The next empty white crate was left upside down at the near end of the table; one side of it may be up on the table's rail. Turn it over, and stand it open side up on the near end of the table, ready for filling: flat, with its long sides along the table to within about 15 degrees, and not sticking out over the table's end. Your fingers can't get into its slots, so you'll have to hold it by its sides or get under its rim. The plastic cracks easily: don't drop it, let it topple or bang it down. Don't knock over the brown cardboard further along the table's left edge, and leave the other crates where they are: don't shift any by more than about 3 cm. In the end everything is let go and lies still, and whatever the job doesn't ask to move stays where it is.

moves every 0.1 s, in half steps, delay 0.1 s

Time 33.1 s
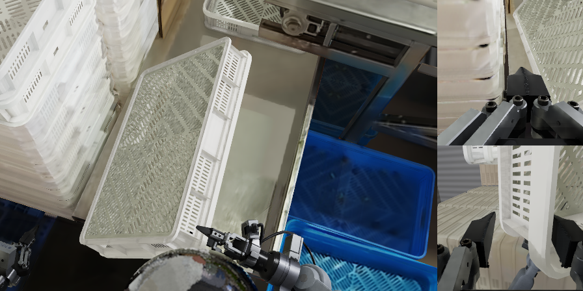C563 R498750327408475531475597503045e617728240 L409777333532530590594501466000e402714187

R450466512503500505489
R448466511501500504483
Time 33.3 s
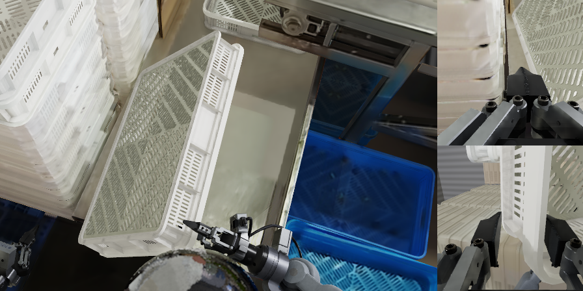C563 R493746328409474531474596504036e615730242 L409777333532530590594501466000e402714187

R441464516499500504485
R457468511501500504489
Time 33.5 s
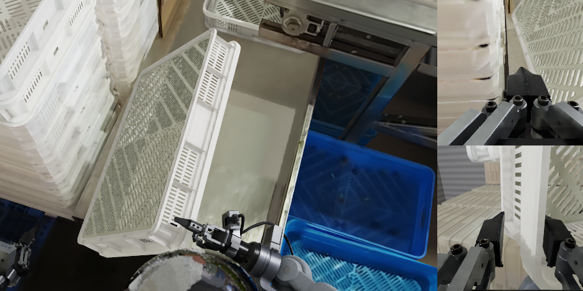C563 R487743330409473531472596503029e612733243 L409777333532530590594501466000e402714187

R459474510502500502480e489514522
R448472511502502500483e482518527
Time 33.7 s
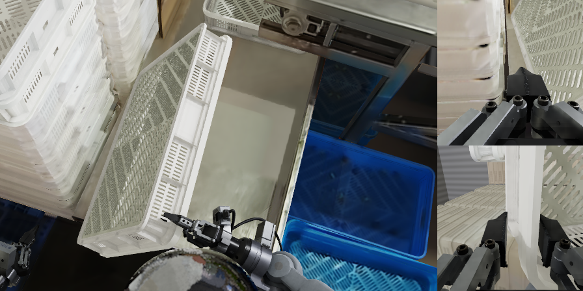C563 R484741331409472531471596504025e610735245 L409777333532530590594501466000e402714187

R458478507500500500484
R458480507500500500484
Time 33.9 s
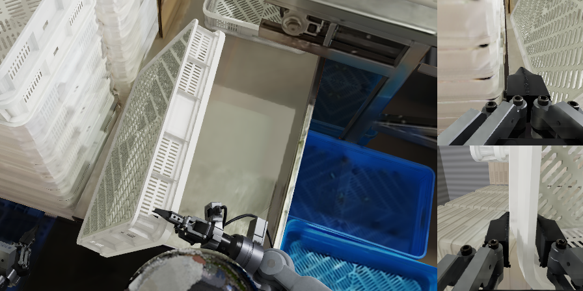C563 R479738332410471531471595504020e609737247 L409777333532530590594501466000e402714187

R450480512500500498486
R450480512500500498487
